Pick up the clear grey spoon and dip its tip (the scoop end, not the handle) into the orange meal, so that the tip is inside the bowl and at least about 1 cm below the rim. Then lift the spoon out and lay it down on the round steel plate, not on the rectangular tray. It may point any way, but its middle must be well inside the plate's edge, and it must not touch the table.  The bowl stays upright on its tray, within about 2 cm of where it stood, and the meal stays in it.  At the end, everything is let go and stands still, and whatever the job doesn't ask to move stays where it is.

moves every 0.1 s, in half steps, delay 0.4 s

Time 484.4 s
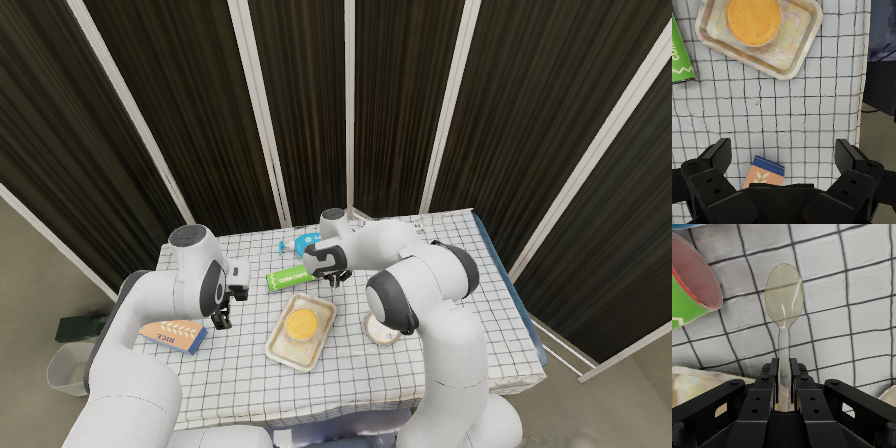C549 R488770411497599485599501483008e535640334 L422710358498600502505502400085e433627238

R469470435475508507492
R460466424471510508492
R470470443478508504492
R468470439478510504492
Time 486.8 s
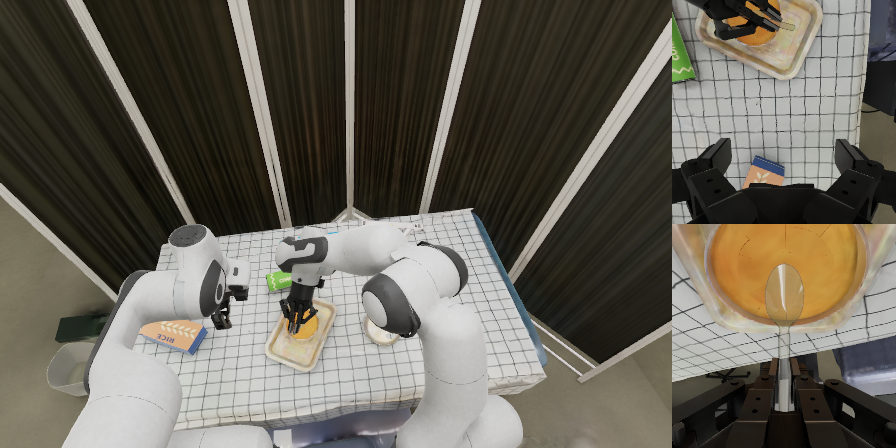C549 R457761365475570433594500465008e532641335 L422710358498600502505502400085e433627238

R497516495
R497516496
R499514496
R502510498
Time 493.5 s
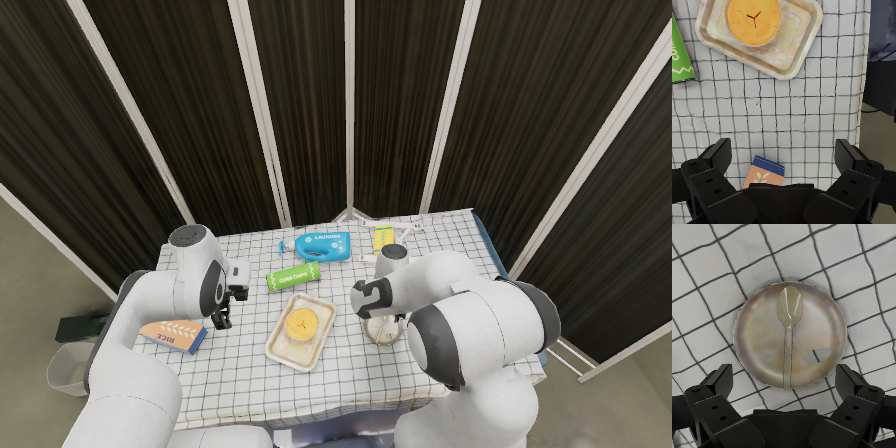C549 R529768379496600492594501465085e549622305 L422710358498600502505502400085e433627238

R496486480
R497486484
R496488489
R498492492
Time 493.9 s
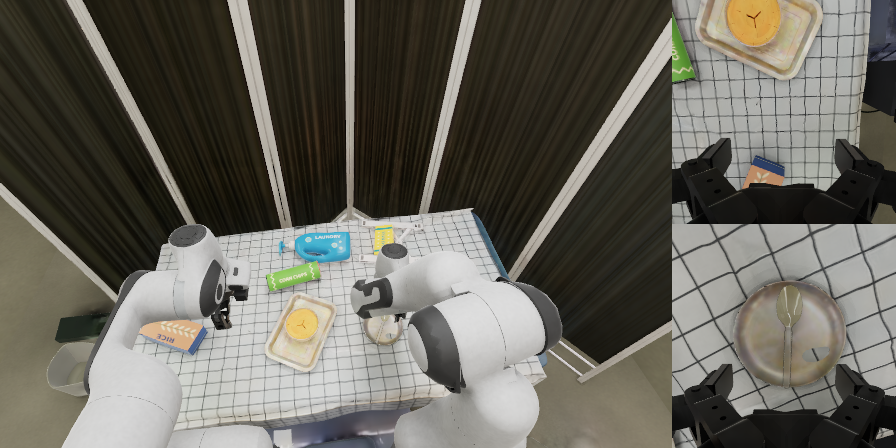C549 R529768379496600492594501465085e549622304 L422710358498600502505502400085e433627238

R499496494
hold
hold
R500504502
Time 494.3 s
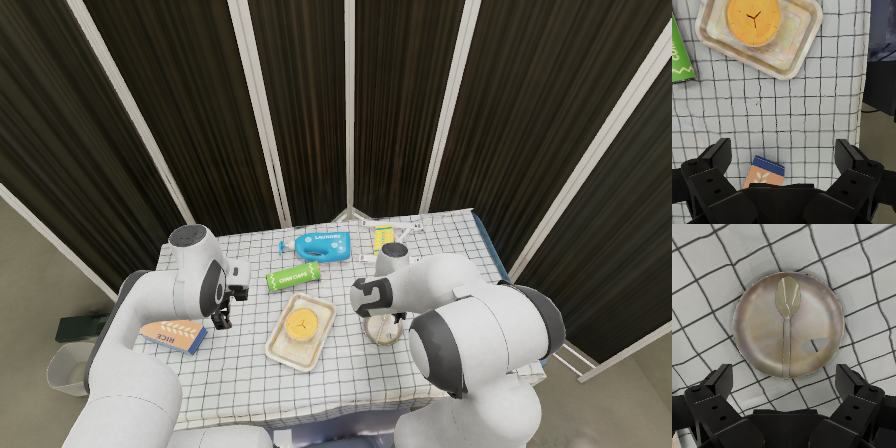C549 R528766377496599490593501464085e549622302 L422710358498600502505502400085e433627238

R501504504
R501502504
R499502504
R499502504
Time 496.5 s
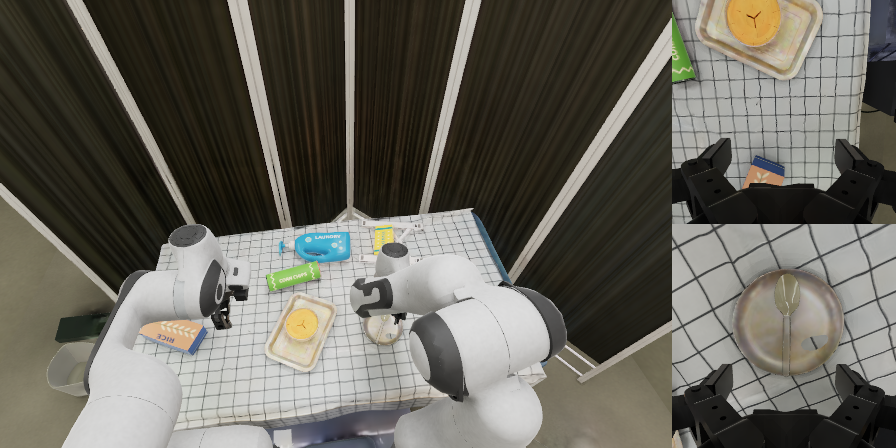C549 R528766376495599490593500464085e549621301 L422710358498600502505502400085e433627238

done
